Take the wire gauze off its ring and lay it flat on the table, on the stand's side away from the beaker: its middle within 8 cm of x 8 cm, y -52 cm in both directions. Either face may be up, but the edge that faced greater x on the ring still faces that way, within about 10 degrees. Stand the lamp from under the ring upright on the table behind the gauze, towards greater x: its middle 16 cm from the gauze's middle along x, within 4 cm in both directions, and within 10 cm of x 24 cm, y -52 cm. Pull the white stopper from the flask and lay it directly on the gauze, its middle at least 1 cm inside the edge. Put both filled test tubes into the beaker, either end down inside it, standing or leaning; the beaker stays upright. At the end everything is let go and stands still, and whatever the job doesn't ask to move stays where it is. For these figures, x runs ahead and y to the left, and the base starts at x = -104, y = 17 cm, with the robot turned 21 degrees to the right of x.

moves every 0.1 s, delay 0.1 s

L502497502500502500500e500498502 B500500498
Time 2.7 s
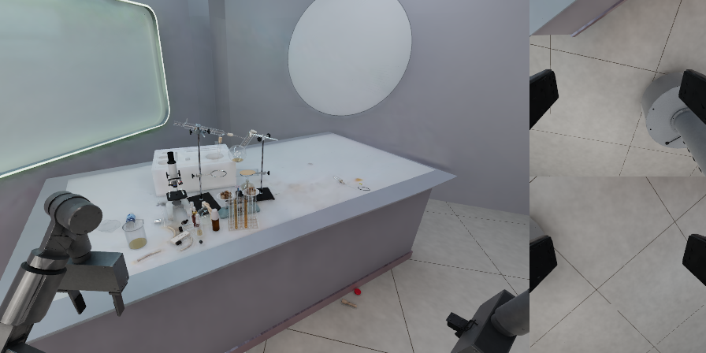C526 R609655334499596528580484558094e639642282 L395653360498600500600502496094e383632314 E500526

L509489508501510499500e498491508
L518479515503520497500e496482515
L526468520505528496500e495473521
L532459521505534496500e494465525
L537453518505539497500e493457528
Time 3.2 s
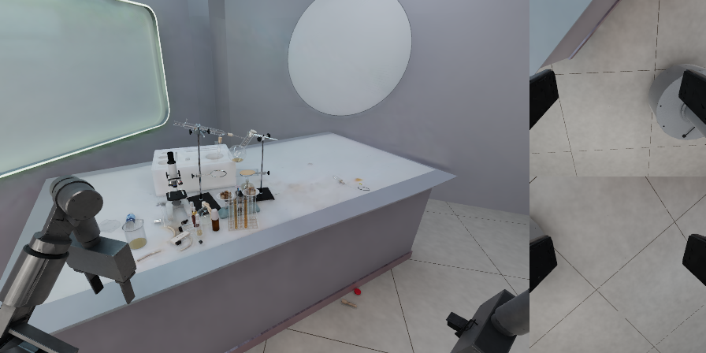C526 R609655334499596528580484558094e639642282 L405642367503600504593498464094e382623321 E500526

L539449512505543497500e492452527
L539446505505544498500e492447526
L537446497504544499500e492444523
L533448489503543499500e493443519
L527452484501540500500e493445515
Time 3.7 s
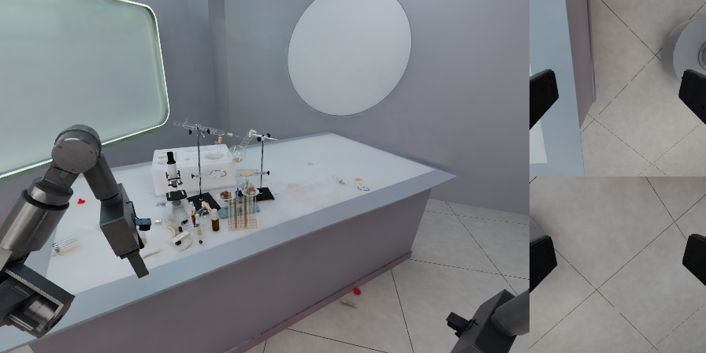C526 R609655334499596528580484558094e639642282 L425616369513599506539500408094e379597334 E500526

L522458480501535501500e494448511
L517463478500530500500e494454507
L512471480499525500500e495462504
L508479484499518501500e496471502
L504487490500511501500e498483501
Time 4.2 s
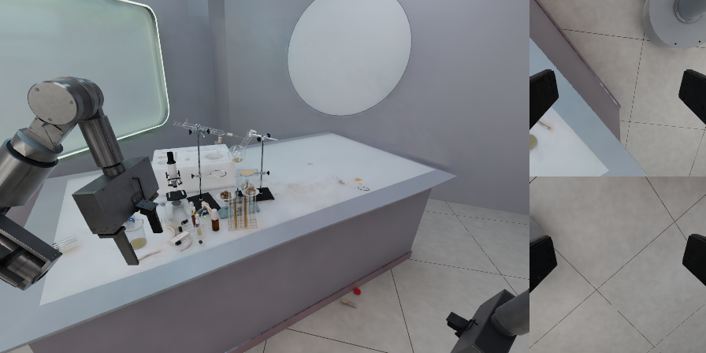C526 R609655334499596528580484558094e639642282 L436596358514599498482500402094e376574339 E500526

L501495496500505500500e498494500
hold
hold
hold
hold
Le489490497
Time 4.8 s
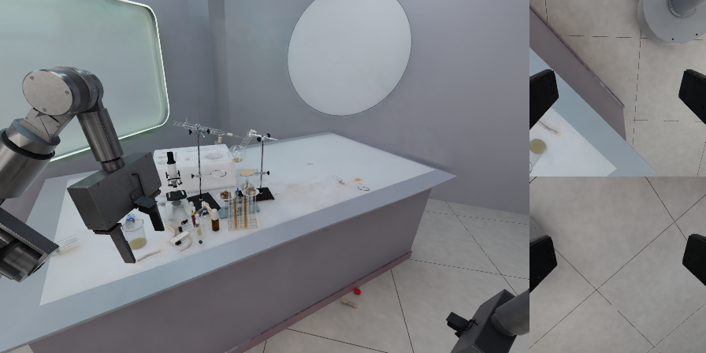C526 R609655334499596528580484558094e639642282 L436594357514599498478501402094e375569339 E500526

Le479479494
Le476473493
Le477471492
Le476467491
Le475464490
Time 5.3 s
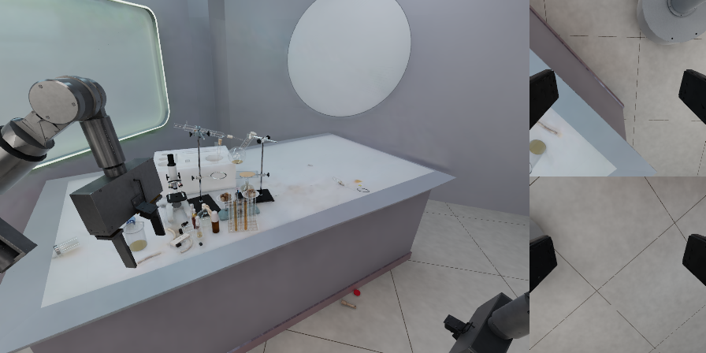C526 R610657339498596528579484559094e642642283 L437597358514599497479500402094e369563337 E500526

R500502499 L499503499e476464490
R500504499 L499505499e477466490
R500507499 L498507499e479468491
R501508500 L499509499e482470491
R501509499 L499510499
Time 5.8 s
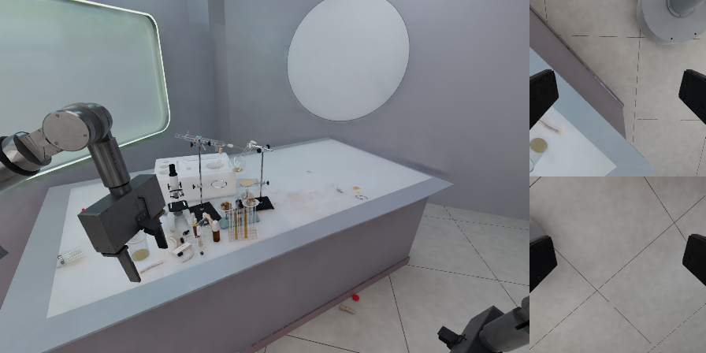C525 R609665336498596528580485558094e640645272 L436605358514599497478500402094e360559335 E500526

R500509499 L499510499
R500510500 L500511499
R500509500 L500510499
R500506500 L499507500
R500503500 L499504500
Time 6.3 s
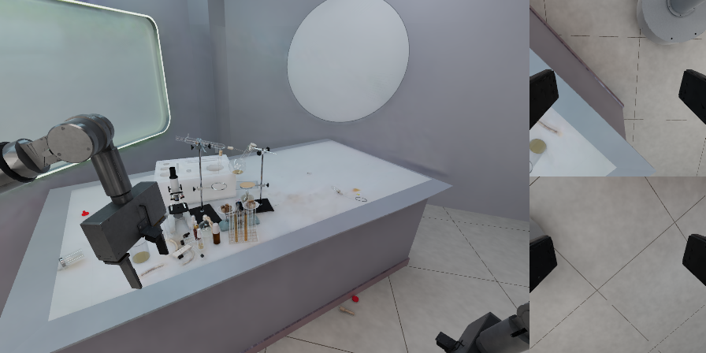C526 R611673335499596528580484558094e643650267 L438613357514599497477500403094e360562333 E500526

R500502500
hold
hold
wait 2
R497500502501501501500e498501499
R486502506502502504500e493504497
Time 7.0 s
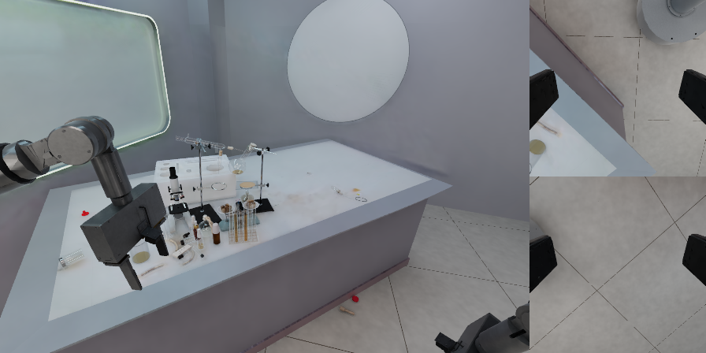C526 R611674335499596528580484558094e642651266 L438614357514599497477500403094e360562333 E500526

R472503511504505509500e485509494
R458503515506508513500e477513490
R447502518508510517500e471516486
R438499520508512521500e465518482
R433494521508515525500e459518478
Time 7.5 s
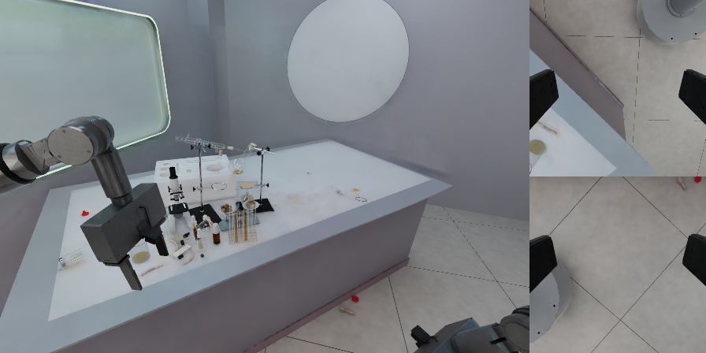C526 R592675343483590540590497544094e631657262 L438614357514599497477500403094e360562333 E500526

R430489520507517528500e454518474
R432483519506519531500e450516470
R436476519505520533500e448513467
R443471518504522535500e447509466
R453468517502523536500e446505464
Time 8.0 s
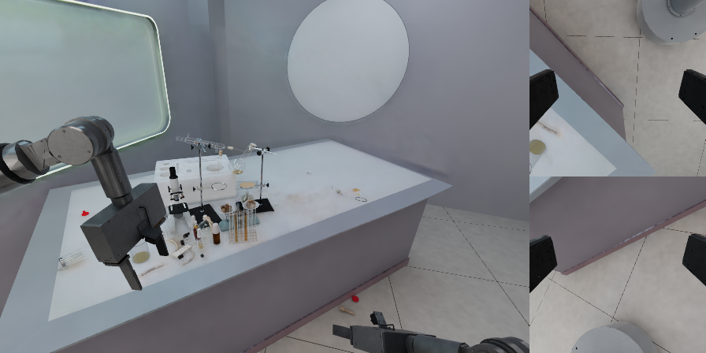C526 R558666356457565563589544514094e606664249 L438614357514599497477500403094e360562333 E500526

R464468516501522535500e446500465
R475468514500522534500e448496466
R486470512499522532500e451493467
R495474510499520530500e456490470
R501478508499518527500e461489473
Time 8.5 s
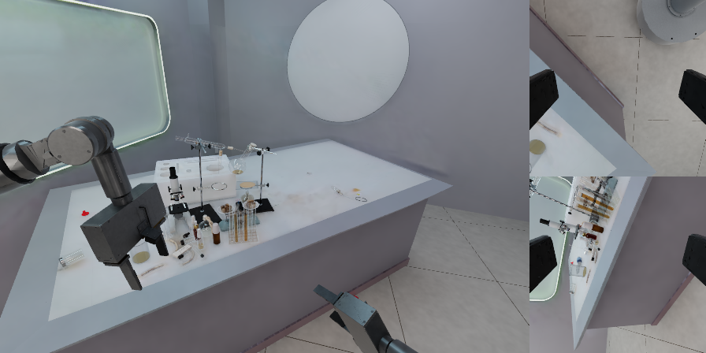C526 R544649365457534584545588487094e580664232 L438614357514599497477500403094e360562333 E500526

R505483505499516523500e466488477
R507487503499514518500e473489482
R507491502499510513500e481491488
R504495501499505507500e488495494
R501498500500502503500e495498498
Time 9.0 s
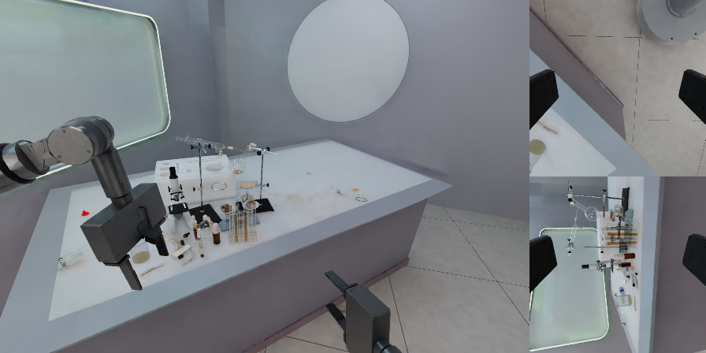C526 R547642367469521593509598480094e565659223 L438614357514599497477500403094e359562333 E500526

hold
hold
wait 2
B505498502
B509496504
B514494505
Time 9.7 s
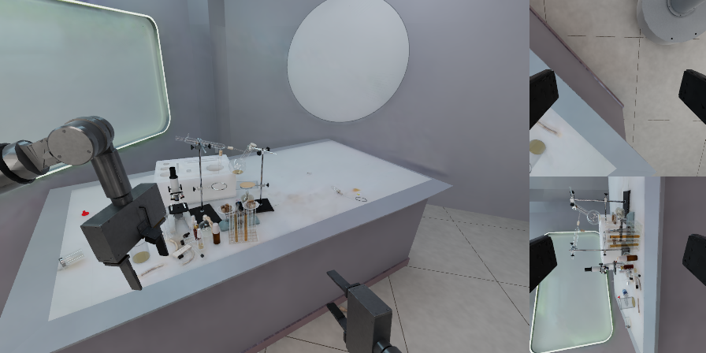C526 R548641368470521593507598481094e564659223 L438614357514599497477500403094e360562333 E500526

B517492505
B518492506
B518492506
B518492506
B517492507
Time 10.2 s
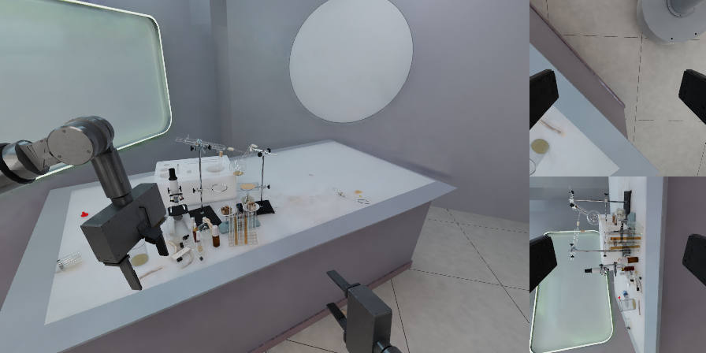C526 R547639370469521593507598481094e566657225 L437612358514599497479500402094e360560333 E500526

B517492507
B517492507
B518492507
B518492506
B518492506
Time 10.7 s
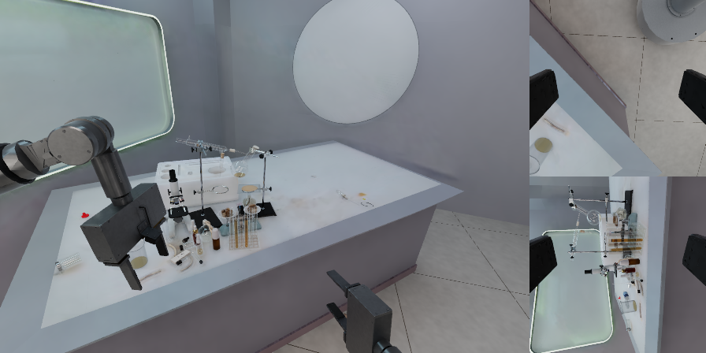C526 R544642372469521593507598481094e562660227 L434615360514599497479500402094e356563335 E500526

B518492507
B518492507
B518492507
B517491506
B517491506
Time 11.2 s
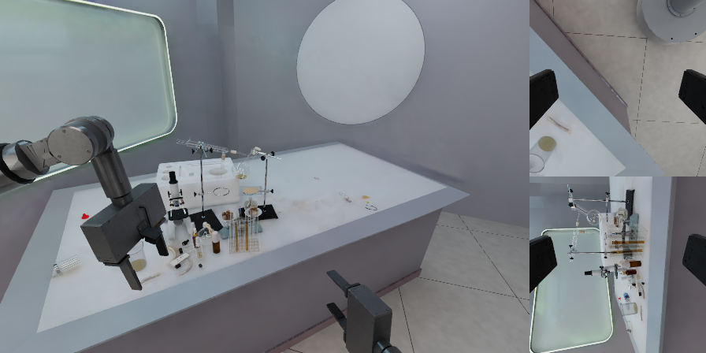C525 R547641370469521593507598481094e566658225 L437613358514599497479500402094e359561333 E500526

B517491506
B518492507
B518492507
B518492507
B518492507
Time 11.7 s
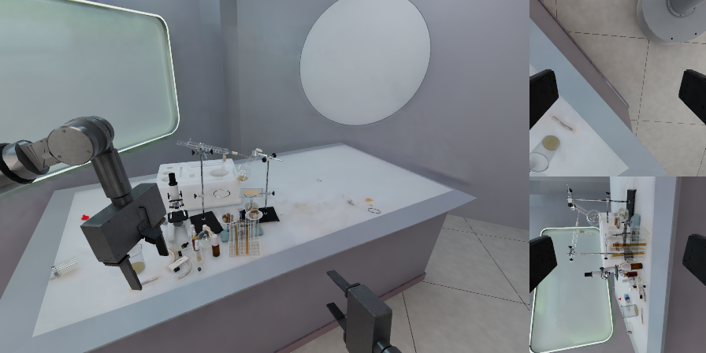C526 R544642365470521593507598481094e561659220 L434615353514599497478500402094e356562329 E500526

B518492506
B518492506
B517492506
B517492507
B517492507
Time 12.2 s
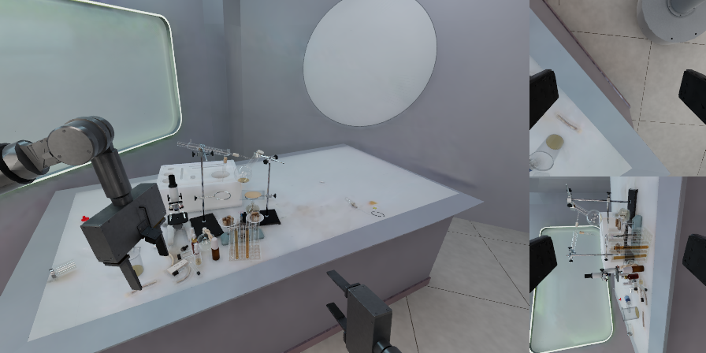C526 R546642369470521593507598481094e564659224 L436614357514599497478500402094e358562333 E500526

B518492507
B518492507
B518492506
B518492506
B517491506
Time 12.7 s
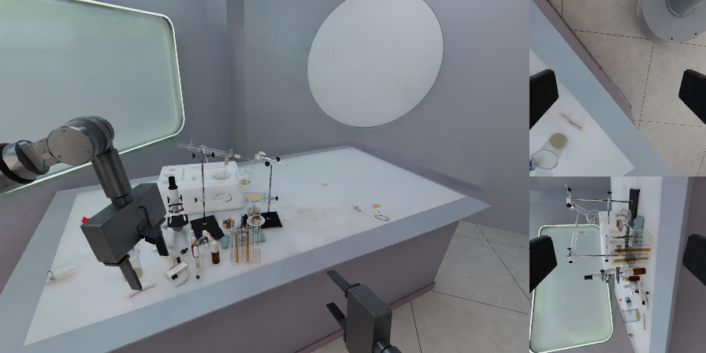C526 R546641370469521593507598481094e565659225 L436614357514599497479500402094e359562332 E500526

B517491507
B518491507
B518492507
B518492507
B518492506
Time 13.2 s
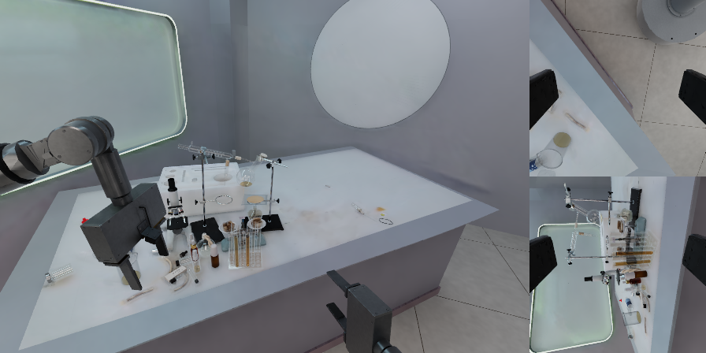C526 R547639368469521593507598481094e565656223 L437611356514599497479500402094e359559331 E500526

B517492506
B517492506
B517492507
B518492507
B518492507
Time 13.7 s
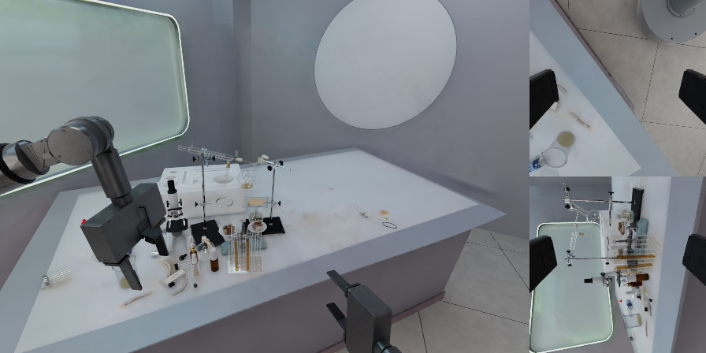C526 R544639371469521593507598481094e562657226 L434612359514599497479500402094e356560335 E500526

B518492507
B518491506
B517491506
B517491507
B517492507
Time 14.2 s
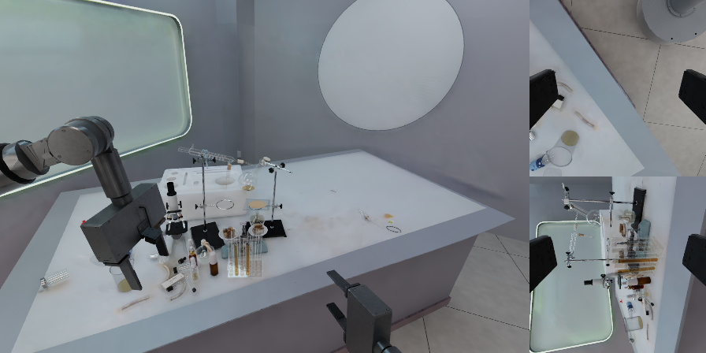C526 R544642366469521593507598481094e562659221 L434614354514599497479500402094e356562329 E500526

B518492507
B518492506
B518492506
B518492506
B517492507
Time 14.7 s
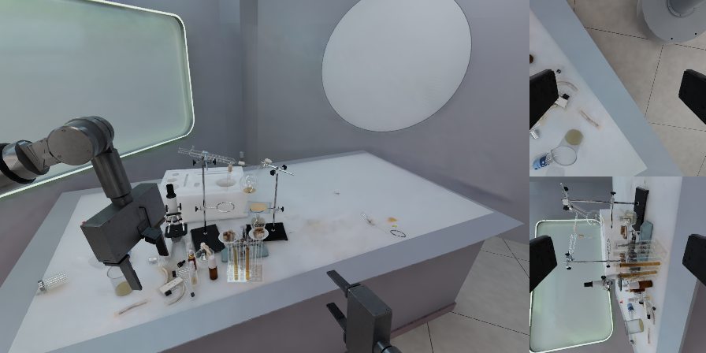C525 R546638371471521593507598480094e562655225 L436610360514599497477500403094e358558337 E500526

B517492507
B517492507
B518492507
B518491506
B518491506
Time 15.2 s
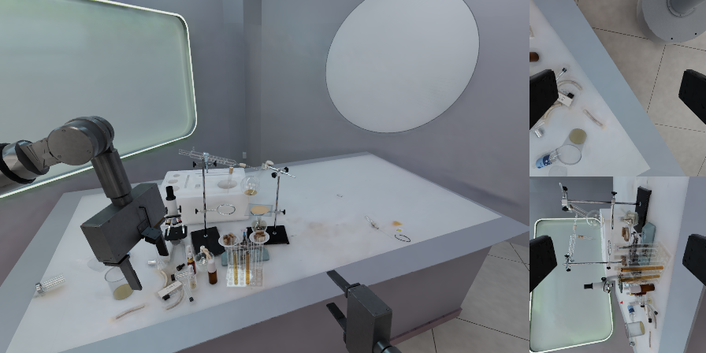C526 R547640369468521593507598481094e566657224 L437613356514599497479500402094e360560331 E500526

B518491506
B518492506
B517492507
B517492507
B517492507
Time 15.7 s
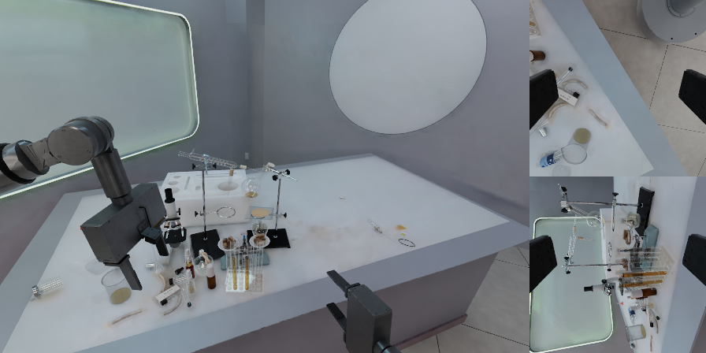C526 R541641367470521593507598481094e558658222 L431613356514599497478500402094e353561331 E500526

B517492507
B518492506
B518492506
B518491507
B518491507
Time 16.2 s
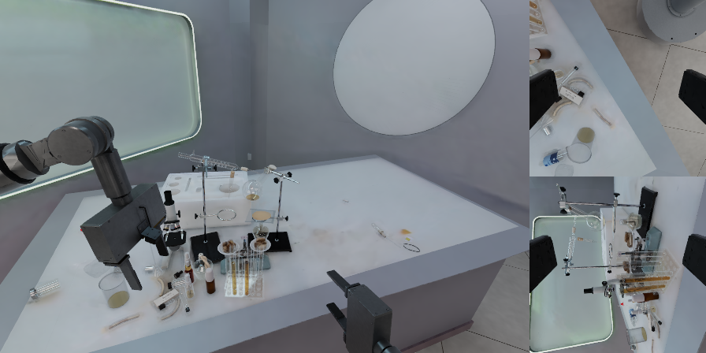C526 R543639368469521593507598481094e562657223 L434612356514599497479500402094e356560331 E500526

B517491507
B517492507
B517492506
B517492506
B518492506
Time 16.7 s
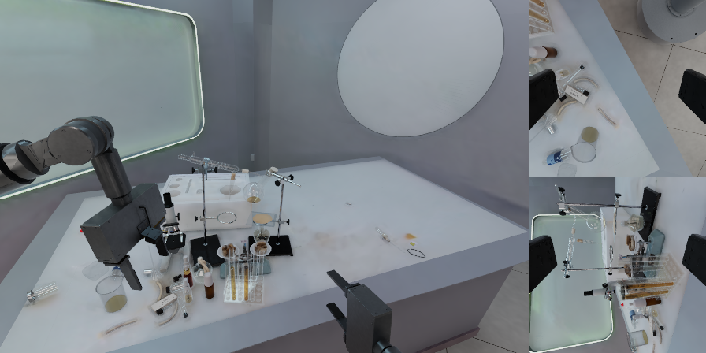C526 R546641369469521593507598481094e564658223 L436614356514599497479500402094e358561331 E500526

B518492507
B518492507
B518491507
B517491507
B517491506
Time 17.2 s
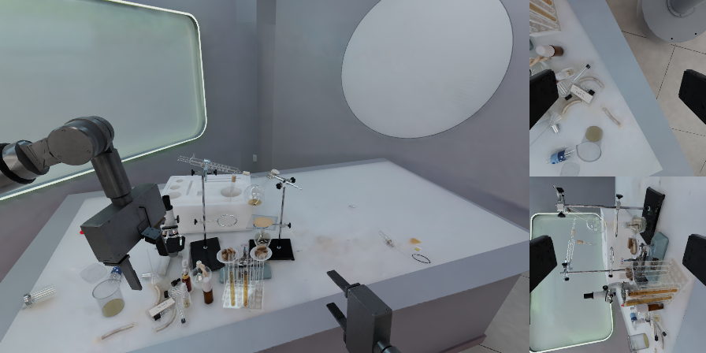C526 R545641371469521593507598481094e564659225 L435614358514599497479500402094e357562332 E500526

B517492506
B517492506
B518492506
B518492507
B518492507
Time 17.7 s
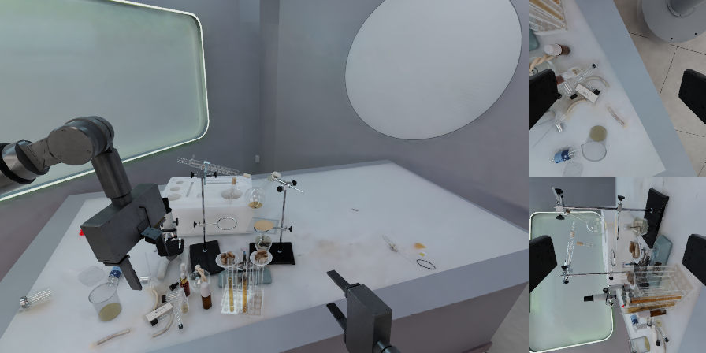C526 R542639367469521593507598481094e561657222 L432612354514599497479500402094e354560329 E500526

B518492507
B517491507
B517491506
B517491506
B517492506
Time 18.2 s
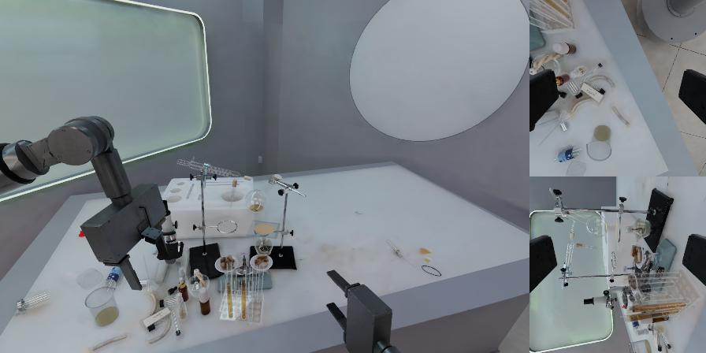C525 R544639371470521593507598481094e560657225 L433612360514599497477500403094e355560336 E500526

B518492507
B518492507
B518492507
B517491507
B517491506
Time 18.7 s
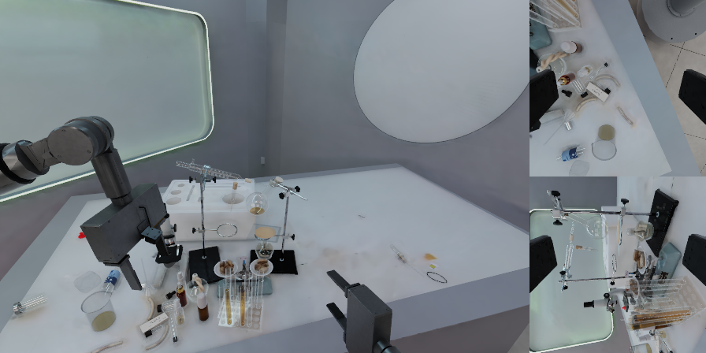C526 R547640371469521593507598481094e565657225 L437613358514599497479500402094e359560333 E500526

B517491506
B517492506
B518492507
B518492507
B518492507
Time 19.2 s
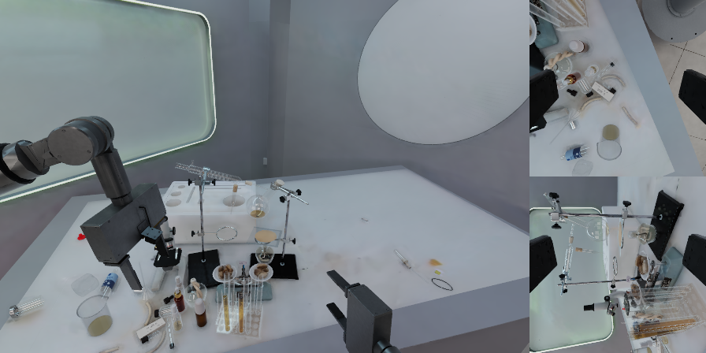C526 R546638370470521593507598481094e564656225 L437611358514599497478500402094e358559334 E500526

B517492507
B517492506
B517491506
B517491506
B517491507
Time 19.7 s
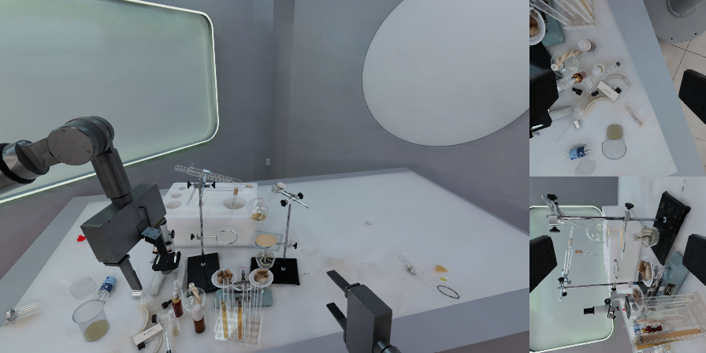C526 R545640369469521593507598481094e563658224 L435613357514599497479500402094e357561332 E500526

B517492507
B517492507
B518492506
B518492506
B518491507
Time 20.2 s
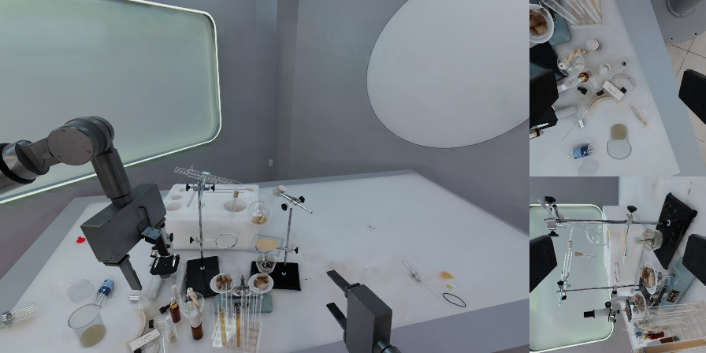C526 R547645369469521593507598481094e566662224 L438617356514599497479500402094e360565331 E500526

B518491507
B517491507
B517492507
B517492506
B517492506
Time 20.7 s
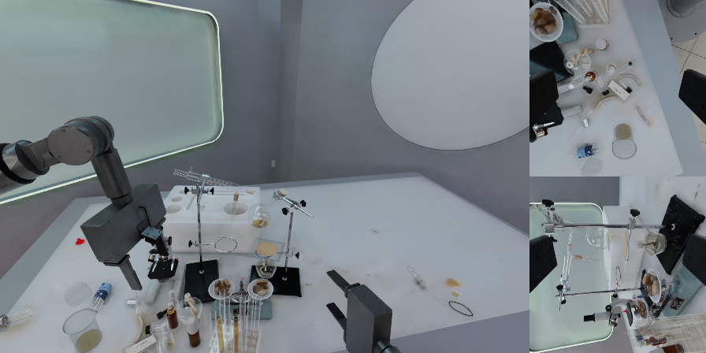C526 R546641370469521593507598481094e565658225 L436614357514599497479500402094e358561332 E500526

B517492506
B517491506
B517491507
B518491507
B518492507
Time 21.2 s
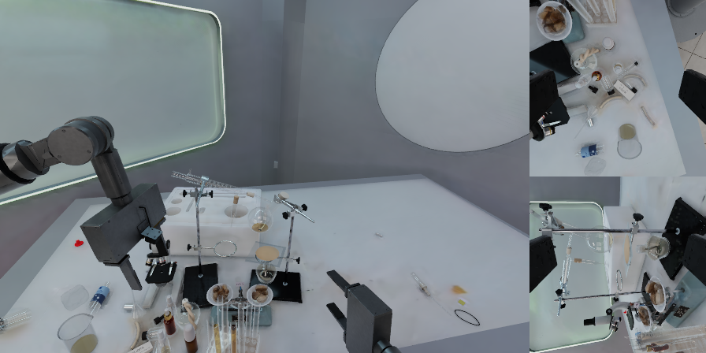C526 R547645371467521592507598481094e568662226 L437617356514599497481500402094e360565330 E500526

B518492507
B513494505
B508496503
hold
hold
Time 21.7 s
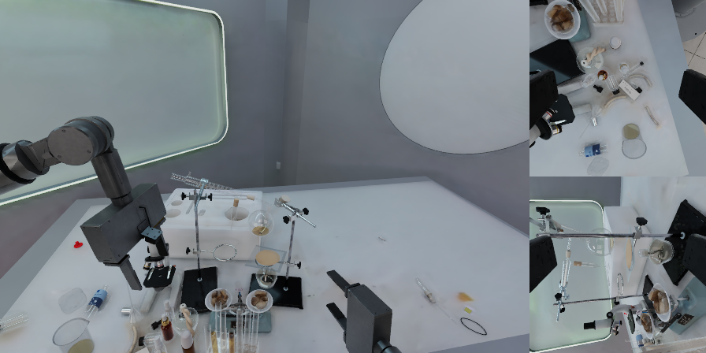C526 R546638368469521593507598481094e564656223 L436611356514599497479500402094e358559331 E500526

hold
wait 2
R497502503500499500500e500500504
R487506509500496501500e500501511
R474511518501492502500e501502520
R465514525502489503500e502503528
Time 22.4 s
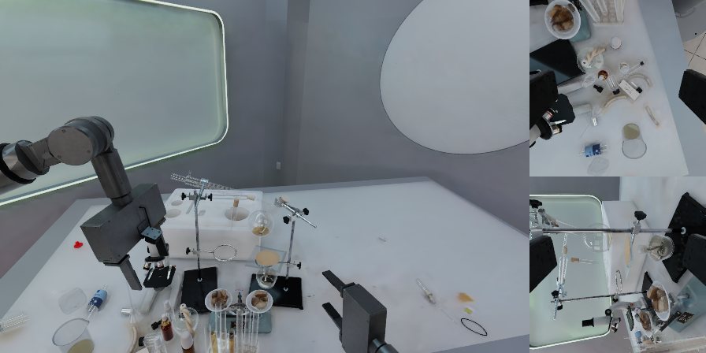C526 R540642372463520591507598481094e564656228 L436611356514599497479500402094e358559331 E500526

R460515530502488504500e502502535
R459516533503488504500e502501539
R460515534503489505500e503499541
R465514535502491506500e503497542
R470513534502492505500e503495541
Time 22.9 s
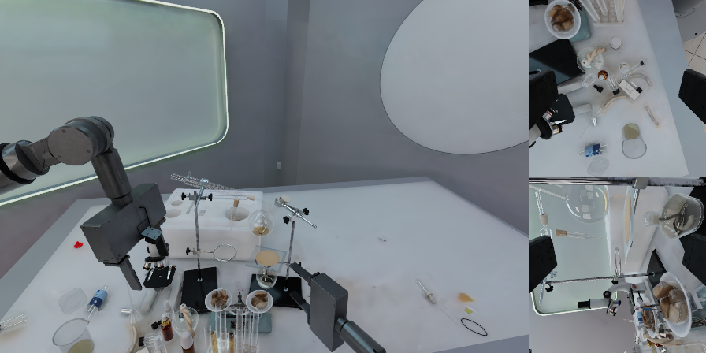C525 R519651389444512582503599487094e566656246 L436611356514599497479500402094e358559331 E500526

R477512531502494504500e502494537
R483510526501497504500e502494530
R489508520500498503500e502495523
R494505512e501496514
R498501505e500498506
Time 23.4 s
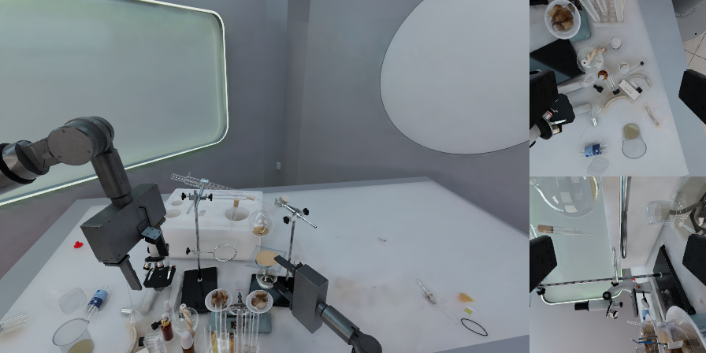C525 R511656400438508578499599489094e567654260 L436611356514599497479500402094e358559331 E500526

hold
hold
hold
hold
R499499502500500500460 L501499500500499500460
R498500503500500500460 L500499500500499500460
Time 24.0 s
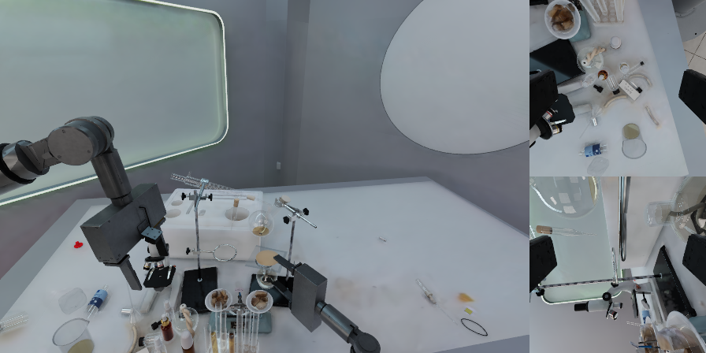C525 R511656401438508578499599489085e567654261 L436611356514599497479500402085e358559331 E500526

R499500504500500500460 L500500500500500500460e507519504
R499500503500500500460e512503505 L500500500500500500476e510525505
R499500503500500500467e515504505 L501501499500500500489
R500501503500500500485
R499500502500500500495 Le513525504
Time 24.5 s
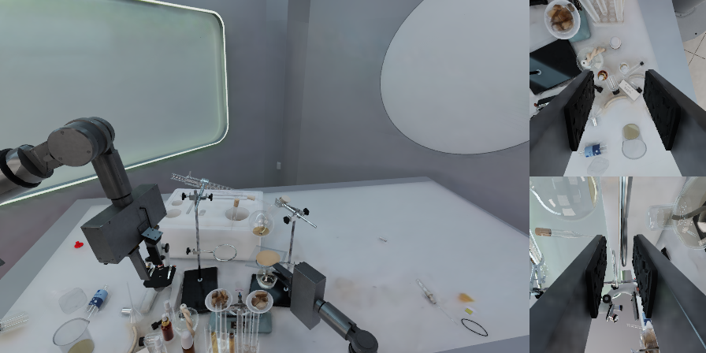C525 R510657403438508578498599489017e570655263 L436612356514599497479500402036e360564332 E500526

R499500502 Le516532505
R499500502e510502504 L501502499
R499500502e512502505
R500500502 Le516525504
R499500502 Le519529504
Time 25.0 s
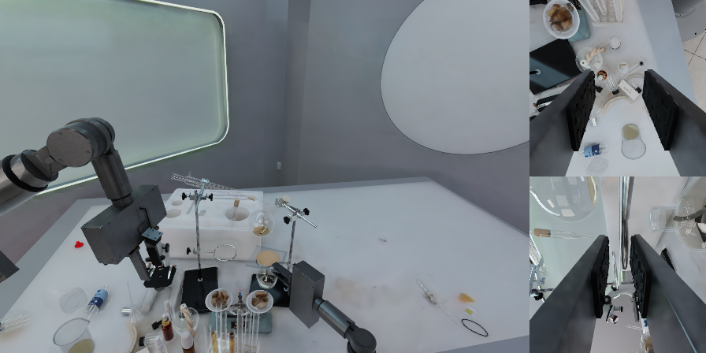C525 R510657404438508578498599489014e573655265 L436611356514599498479500402035e363570333 E500526

R499500502 L501501499
R499500502
R499500502e509501505
R499500502e510501505 Le515520502
Le514518502
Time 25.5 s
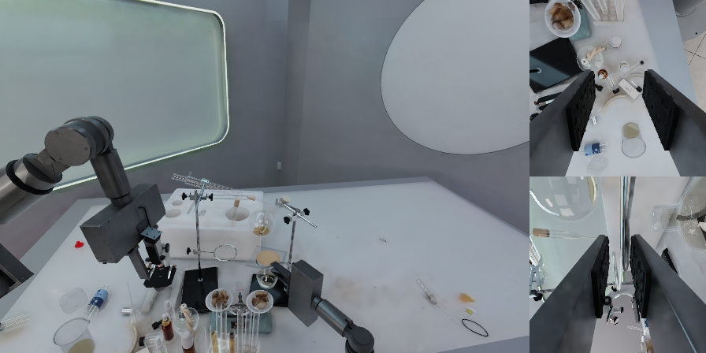C525 R509657405438508578498599489014e574655266 L436611356513599498479501402035e367576334 E500526

hold
hold
hold
hold
R500500500500500500495
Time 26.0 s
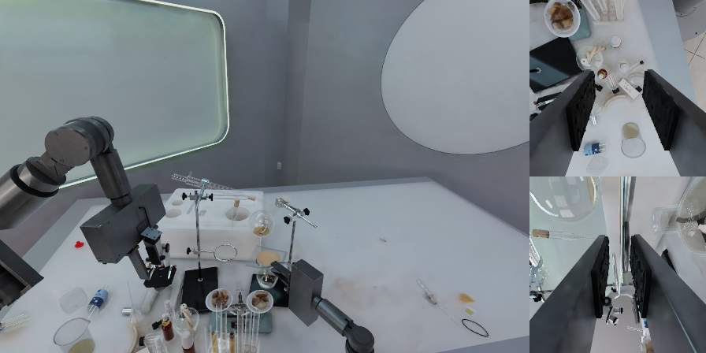C525 R509657406438508578498599489014e575655267 L436611356513599498479500402035e370580334 E500526

R500500500500500500495
R500499500501500500495
R500499500501500500495
hold
hold
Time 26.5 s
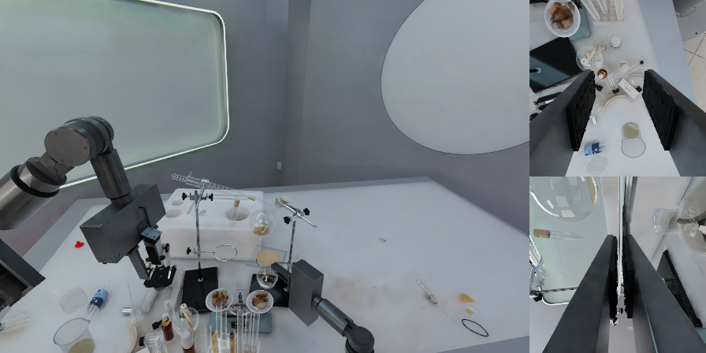C525 R509657406438507578498599490003e575655267 L436611356513599498479500402035e370580334 E500526

hold
hold
R499495499
R498489499
R498487499
R498488499
